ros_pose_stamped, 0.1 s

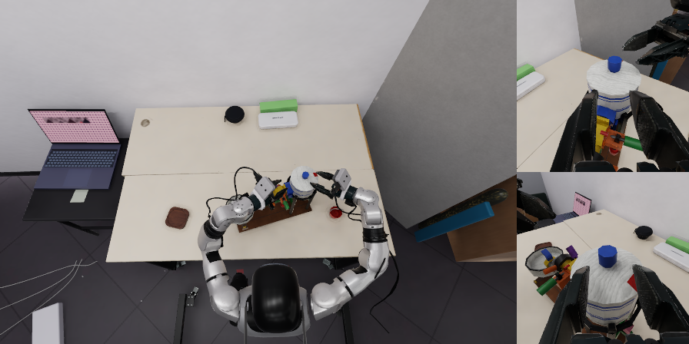R 381 -156 309, 55 81 -21, 83 -56 -1, 43. L 350 -36 328, 56 -79 -26, -81 -58 1, 30. Camera 20 39 1116, 44 0 -90, -2 -100 -1
right_pose: {position: {x: 0.3807, y: -0.1563, z: 0.3089}, orientation: {x: -0.686, y: -0.363, z: -0.555, w: 0.299}}
right_gripper: {position: 0.0425}
left_pose: {position: {x: 0.3501, y: -0.0355, z: 0.3280}, orientation: {x: 0.706, y: -0.360, z: 0.541, w: 0.280}}
left_gripper: {position: 0.0300}

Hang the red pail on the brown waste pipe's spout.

right_pose: {position: {x: 0.3710, y: -0.1758, z: 0.2986}, orientation: {x: -0.691, y: -0.353, z: -0.559, w: 0.291}}
right_gripper: {position: 0.0818}
left_pose: {position: {x: 0.3500, y: -0.0356, z: 0.3280}, orientation: {x: 0.706, y: -0.361, z: 0.541, w: 0.281}}
left_gripper: {position: 0.0303}
